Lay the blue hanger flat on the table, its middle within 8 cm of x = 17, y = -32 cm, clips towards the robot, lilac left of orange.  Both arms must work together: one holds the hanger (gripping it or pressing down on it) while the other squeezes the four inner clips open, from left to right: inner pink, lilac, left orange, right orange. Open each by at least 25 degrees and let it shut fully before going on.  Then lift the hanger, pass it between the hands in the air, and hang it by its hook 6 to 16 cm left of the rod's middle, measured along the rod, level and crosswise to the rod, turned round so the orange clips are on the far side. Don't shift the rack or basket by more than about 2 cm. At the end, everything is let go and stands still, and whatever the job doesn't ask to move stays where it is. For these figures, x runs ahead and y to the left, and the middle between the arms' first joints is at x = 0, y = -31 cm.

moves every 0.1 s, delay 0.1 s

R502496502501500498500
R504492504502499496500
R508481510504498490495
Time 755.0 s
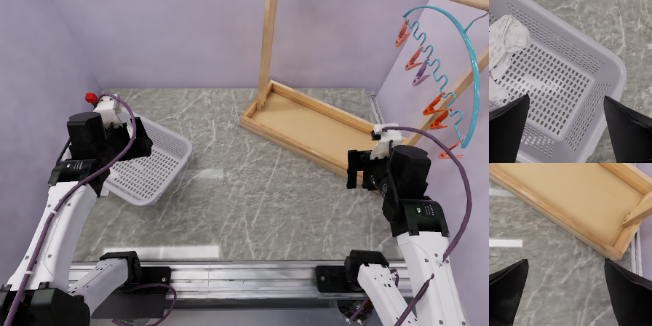C558 R585658348506553584599483504084 L429656365503553585599487504084

R512470516507497484495
R515457522510496478493
R519443526514496475500
R520435528516496472493
R520432527517496472495
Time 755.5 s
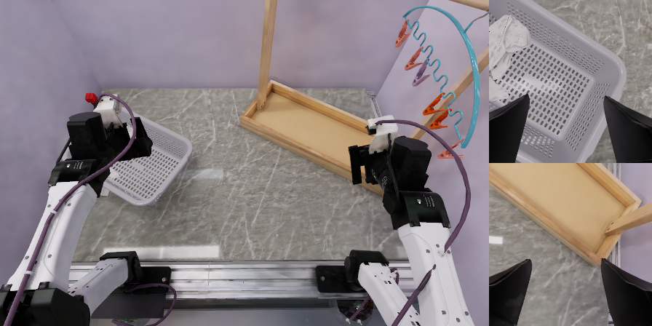C558 R588653352510551585594468508076 L429656365503553585599487504084

R519432525517497471493
R517432523517497471500
R516430521517498470493
R515429520517498470500
R514427519516499470493
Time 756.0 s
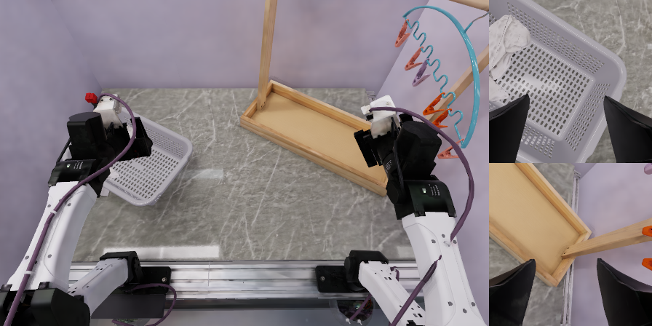C558 R593636360518534592578437508065 L429656365503553585599487504084

R514426517516499471500
R513425516516500471493
R512425514517500471500
R512426514516501471493
R511423512517501471500
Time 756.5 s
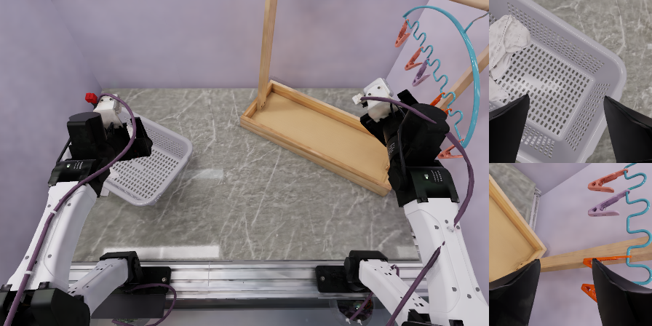C558 R596622367523521595557418505057 L429656365503553585599487504084

R511421512517502471493
R511423511517503471495
R512424510516505471493
R512425510516505471500
R513428508515506473495
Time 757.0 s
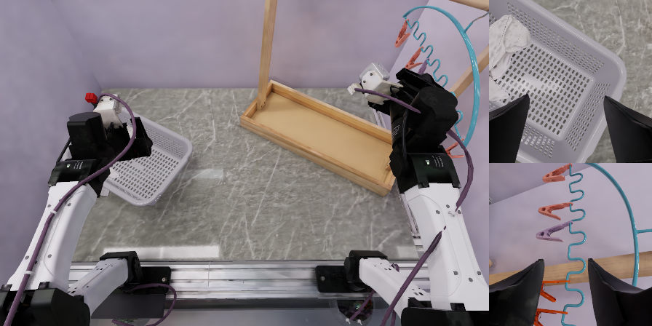C558 R598605374524503597528404496047 L429656365503553585599487504084

R514433505515506476500
R512442501513505481500
R509450498512504486500
R505459495510503490500
R503465494509502494500
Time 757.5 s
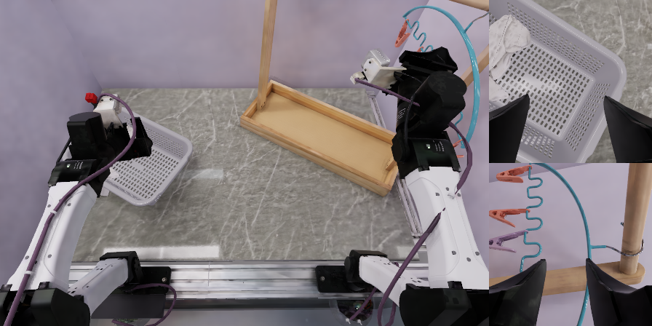C558 R602593379527491596505401489044 L429656365503553585599487504084

R503469493508502496500
R503471493508501497500
R502473493508501498500
R502474493508501498500
R502476494507501499500
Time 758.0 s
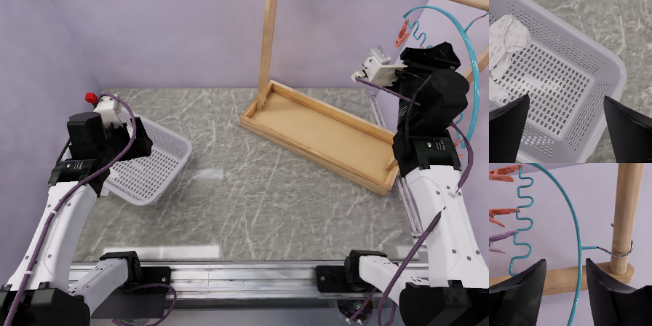C558 R602590378527487595502401486044 L429656365503553585599487504084

R502483495505501499500
R501493498
R501501500
R500504501
R500505501
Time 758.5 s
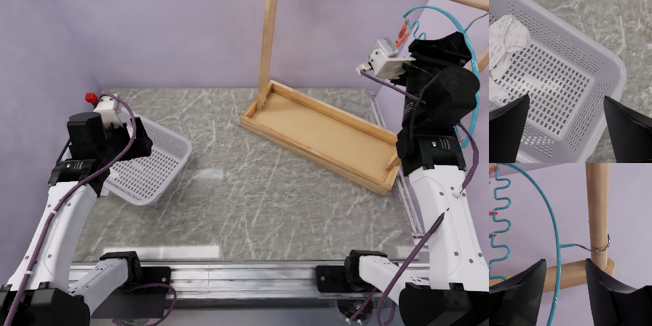C558 R602584377528481594501402480044 L429656365503553585599487504084

R500505501
R500505501
R500505501
R500505501
R500505501
R500505501
R500504501
R510505503
R518506505499501499500
R521506506
R517505508
R511503508501497499500
R508501507502496499500
